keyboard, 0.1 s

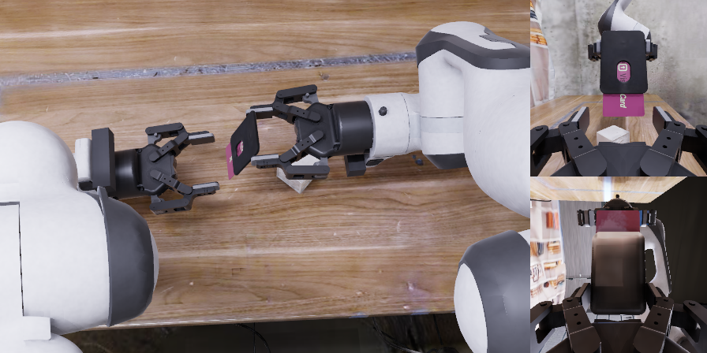R -10 781 365, -99 -2 -11, 11 2 -99, 61. L -85 866 362, 99 -10 11, 12 2 -99, 71. Camera 1006, 0 93 36, 100 0 0

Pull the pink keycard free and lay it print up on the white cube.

R> x11 L> f1
